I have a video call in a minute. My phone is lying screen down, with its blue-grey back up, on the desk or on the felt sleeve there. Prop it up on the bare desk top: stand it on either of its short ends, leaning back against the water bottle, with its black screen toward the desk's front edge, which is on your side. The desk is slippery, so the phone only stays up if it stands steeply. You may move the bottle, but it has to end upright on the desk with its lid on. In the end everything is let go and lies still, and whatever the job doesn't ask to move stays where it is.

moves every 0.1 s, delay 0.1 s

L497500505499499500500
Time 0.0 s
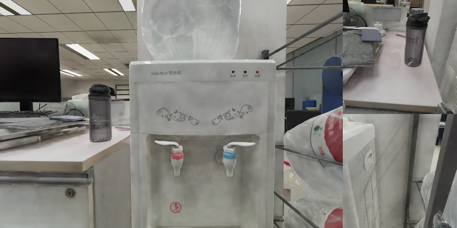C502 R573489296502508600600497498088 L425489295498514599600498502087

L495501510498499500500
L490497522497498500500
L487493531497498500500
L490489525
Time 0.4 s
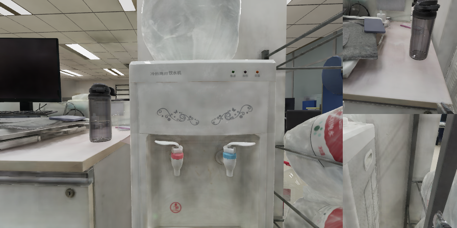C502 R573489296502508600600497498088 L421493302495525597600498506087

L490488526501499501500
L488492531498498501500
L484493536496497502500
L490493524
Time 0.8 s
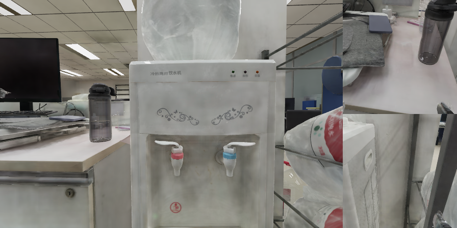C502 R573489296502508600600497498088 L416492313491531595600499510087

L490494524498498501500
L487497530496498501500
L483497535495497501500
L488497523497498501500
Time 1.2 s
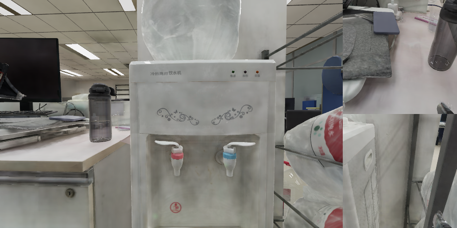C502 R573489296502508600600497498088 L411492323488537592599500513087

L488498522496498501500
L485501528494497501500
L483501534493496501500
L488500522495497501500
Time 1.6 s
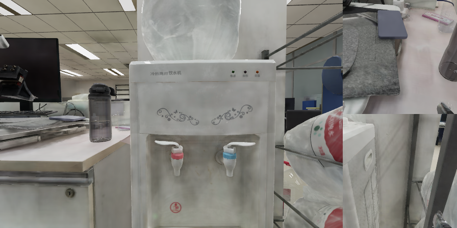C502 R573489296502508600600497498088 L407492334485543589599501516087

L488501521495497501500
L486502527494496501500
L483502534493496501500
L486504535493496501500
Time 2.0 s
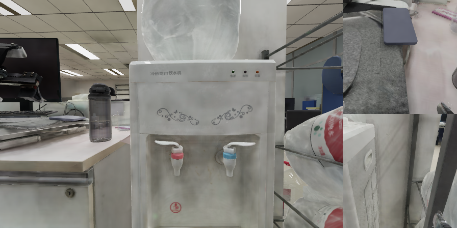C502 R573489296502508600600497498088 L402493345481549585598503520087

L488506535492496501500
L491506531493496501500
L496506531493496501500
L498508533493496501500
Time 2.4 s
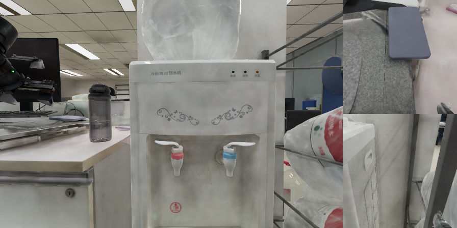C502 R573489296502508600600497498088 L398495358477556579597507524087

L499507529494497501500
L499508529494497500500
L499507530494496500500
L500507527495496500500
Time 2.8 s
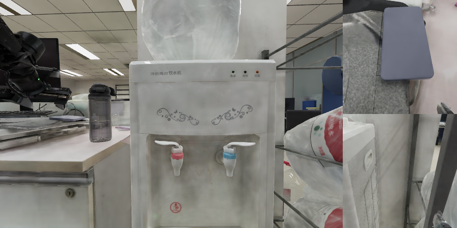C502 R573489296502508600600497498088 L398498371474562574596509526087

L500505515496498500500
L500503512497498500500
L500501514498498501500
L499501514498498501500
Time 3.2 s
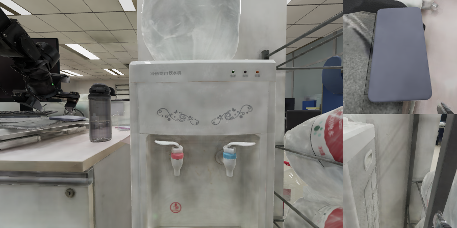C502 R573489296502508600600497498088 L398501378472565571595511528087

L500502511
L500501508498498500500
L499500507
L500499506
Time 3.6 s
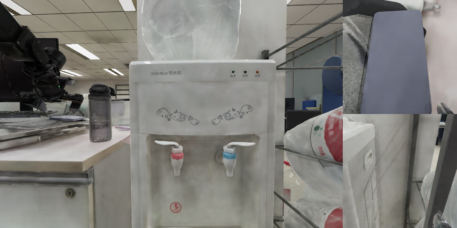C502 R573489296502508600600497498088 L398502381471566569595511529087

L500500507499499501500
L500500507498499501500
L500499505
L499498501
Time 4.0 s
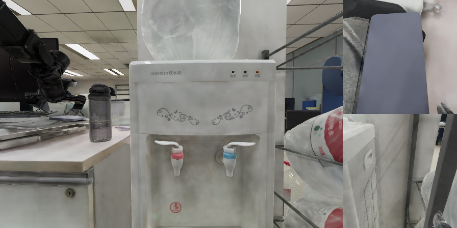C502 R573489296502508600600497498088 L398503384471568568595512529087

L499498500
L500498500
L500497500
L499497500
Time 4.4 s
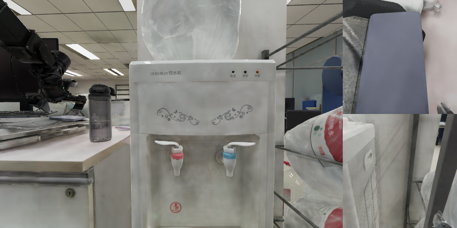C502 R573489296502508600600497498088 L398503384470568567595513529087

L500498500
hold
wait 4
L498501506
L497504512501500500500
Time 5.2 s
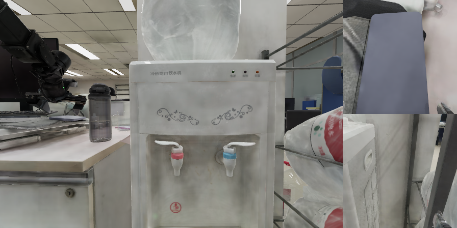C502 R573489296502508600600497498088 L398502385470567568595513530087

L495510516
L494516516500500500500
L496511510
L497507506
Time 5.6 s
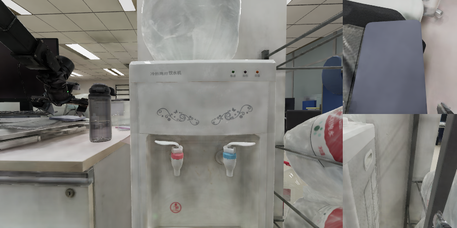C502 R573489296502508600600497498088 L397506390470567568595513530087

L498505506
L498506505
L497506503
L498503501500500499460
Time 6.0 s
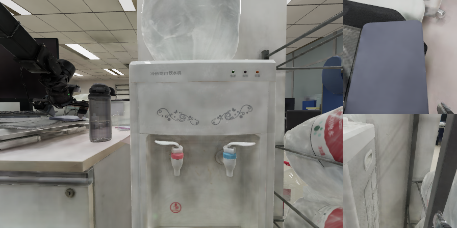C502 R573489296502508600600497498088 L396507392469567568594513530087

L499502500500500499460
L500502500500501499460
L500502500500501500460
L500502500500501500460
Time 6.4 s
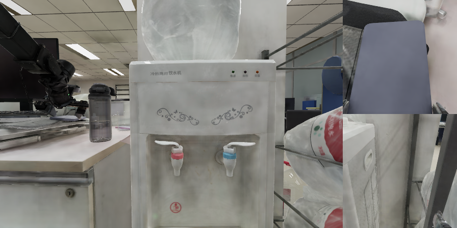C502 R573489296502508600600497498088 L396507392469566568594512530078

L500500500
L500498500
L501492498
L501485495
L502483494
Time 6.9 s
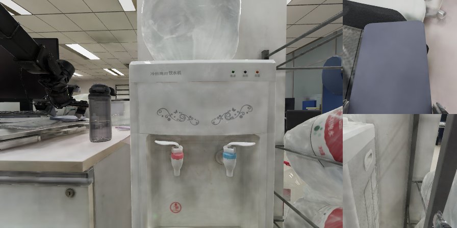C502 R573489296502508600600497498088 L396506391470567568595512530078

L501482495
L500484499
L500486501503500500490
L500487503503500500490
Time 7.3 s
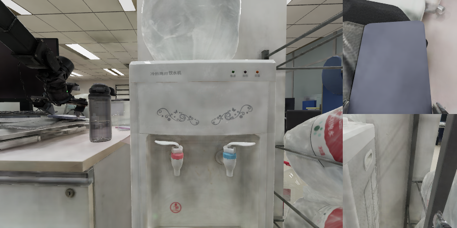C502 R573489296502508600600497498088 L397505389471569566595512529078

L500487503503500501490
L499486503504500501490
L499486503504499501490
L499488504504499501490
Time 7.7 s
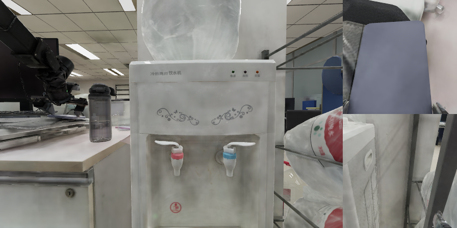C502 R573489296502508600600497498088 L397504389471569567595512529078

L499492503
L499495502
L499497501
L500497501
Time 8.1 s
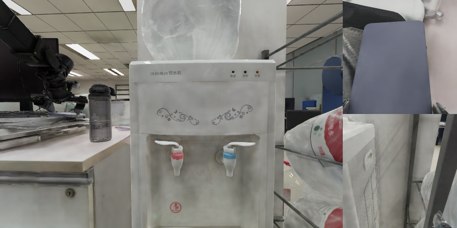C502 R573489296502508600600497498088 L397503390470567568595512530078

hold
hold
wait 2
L500500494
L500500487500501500490
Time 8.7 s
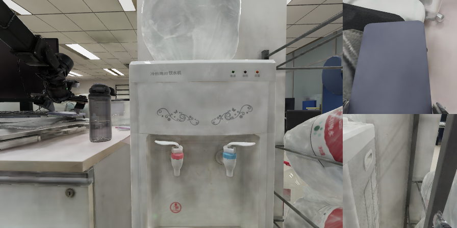C502 R573489296502508600600497498088 L396502389470567568595512530078

L501500475500502499490
L501500466500503499490
L500500473
L501500474500503499490
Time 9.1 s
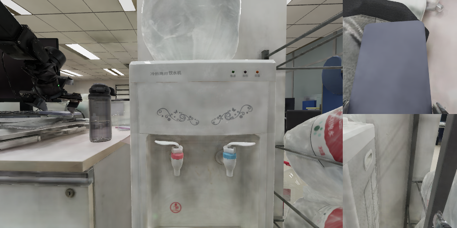C502 R573489296502508600600497498088 L397500378471567568595511530078

L503502468500504499490
L504504468499505499490
L506503469500505498490
L511503468500506498490
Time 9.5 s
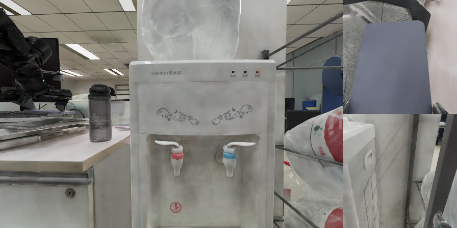C502 R573489296502508600600497498088 L398500367474567570596510526078

L513504467499506498490
L515505468499507498490
L518506467500507497490
L519507467499508497490
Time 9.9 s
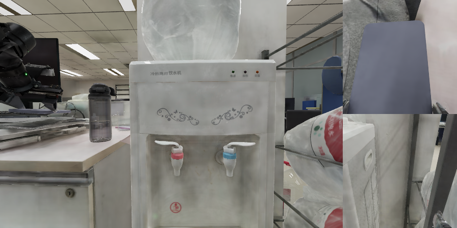C502 R573489296502508600600497498088 L402499353480567571598508521078

L523507469499508497490
L526507470499508497490
L528509472499508497490
L530510474499508497490
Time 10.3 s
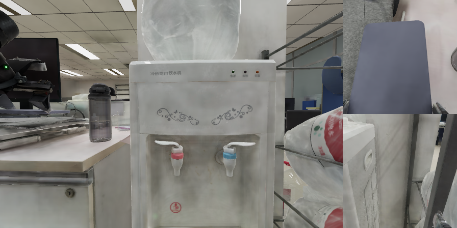C502 R573489296502508600600497498088 L410499341487567573599505513078

L531511475499508497490
L532512476499508497490
L531517478499507497490
L530522479499506497490
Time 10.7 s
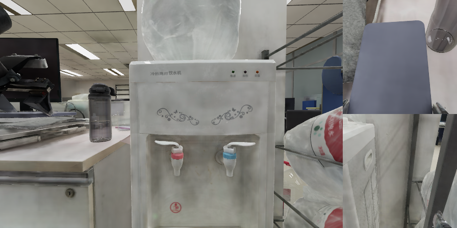C502 R573489296502508600600497498088 L421502332495567574600503504078

L526523482498505497490
L522527486499504498490
L521531489499504498490
L517528491499503499490
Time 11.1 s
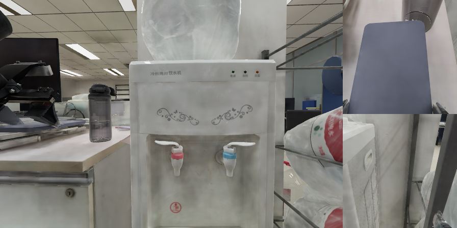C502 R573489296502508600600497498088 L430510327501567574600501498078

L514529493
L512532495
L508525495
L504519496
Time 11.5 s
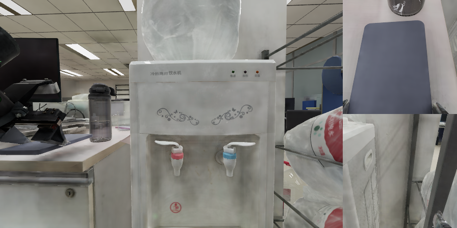C502 R573489296502508600600497498088 L435519324502567574600500497078

L502518499
L502519497
L501516496
L501511497
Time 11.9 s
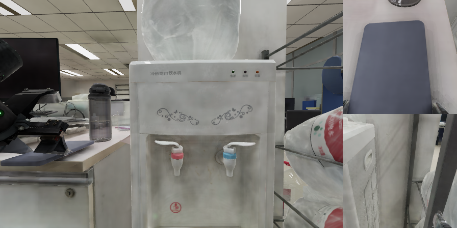C502 R573489296502508600600497498088 L435522325502566575600500497078

L501511496
L500510495497501500514
L500509495497501500511
L501509495497501500509
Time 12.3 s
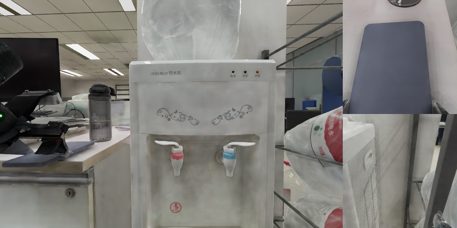C502 R573489296502508600600497498088 L435522326502565576600500497086

L501511493496501500500
L500512492495501500500
L500511492495501500500
L501509494496501500500
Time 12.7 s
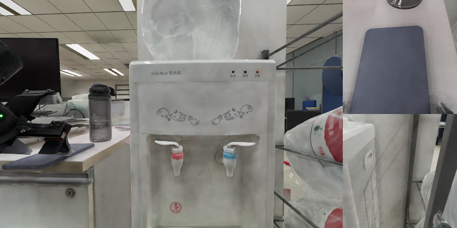C502 R573489296502508600600497498088 L435523325502566575600500497087

L500506490504501499500
L500502487510501499500
L500499492510500500500
L499498495511500500500
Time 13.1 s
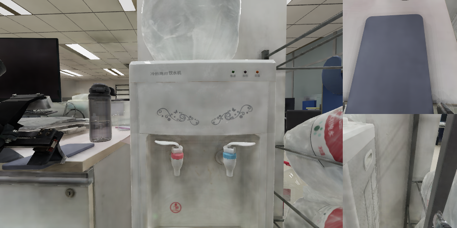C502 R573489296502508600600497498088 L435526320503562579600499497087

L499496498514500500500
L499497496515500500500
L500494499513500500500
L500494502513499499500
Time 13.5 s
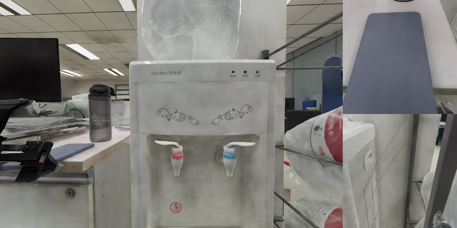C502 R573489296502508600600497498088 L435527318504551586600499496087

L499497503514499499500
L499499502513499499500
L500493504510500500500
L500491504507500500500
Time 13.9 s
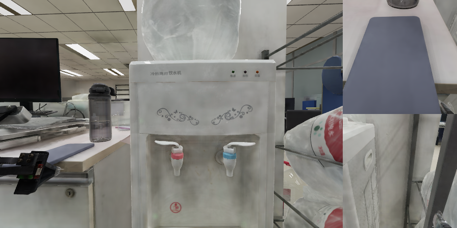C502 R573489296502508600600497498088 L435528318504540592600498496087

L500495501
L499498500
L499498500
L500498500
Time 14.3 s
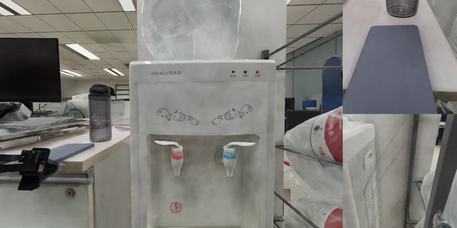C502 R573489296502508600600497498088 L435527319504538592600499496087

L500498500
L499497501
L499497501
L500497501
L500497501
L500497501
L500497501
L499495502
L499494504
L500494503501500500495
L501498501500500500495
L501504499498500500492
L500506498497500500492
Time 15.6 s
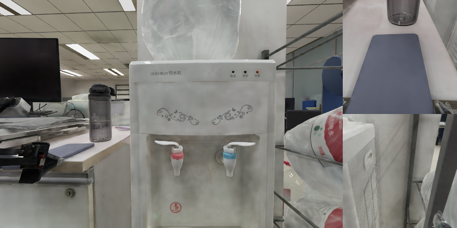C502 R573489296502508600600497498088 L435525320504535594600498497081

L500505498497500500492
L500506498497500500492
L500506498497500500495
L500506498497500500495
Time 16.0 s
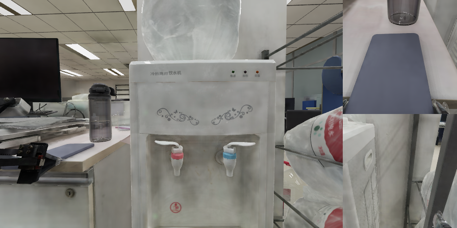C502 R573489296502508600600497498088 L435525320504535594600498497078

L500501498497500501506
L500495499497500501500
L501485502494500501500
L502477505492500501500
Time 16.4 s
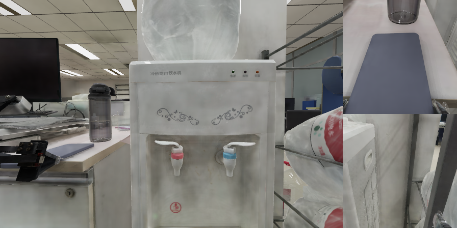C502 R573489296502508600600497498088 L435522319503540592600499497078

L504475508487500501500
L505480508481500501500
L505484507477500501500
L505484506476500501500
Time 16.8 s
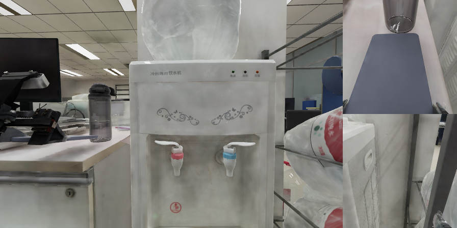C502 R573489296502508600600497498088 L436513324503556583600500497078

L505482506477500501500
L506480507479500500500
L506484511484500500500
L505490515487500500500
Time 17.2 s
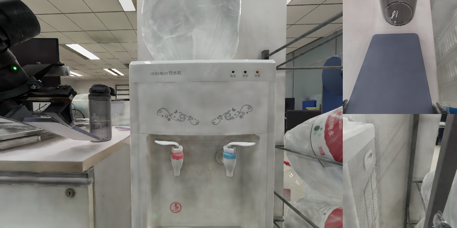C502 R573489296502508600600497498088 L438506328502576565600500497078

L504495518496500500500
L503494521505500499500
L502489519514500499500
L502481519522500498500
